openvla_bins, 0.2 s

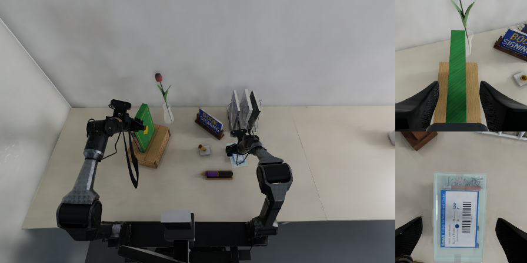R 219 107 1106, -5 29 95, 99 -13 9, 98. L -272 -45 880, 19 -16 97, 96 24 -15, 55. Camera 1043, 1 -53 -85

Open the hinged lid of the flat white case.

128 128 128 128 128 128 255 128 128 128 128 128 128 142
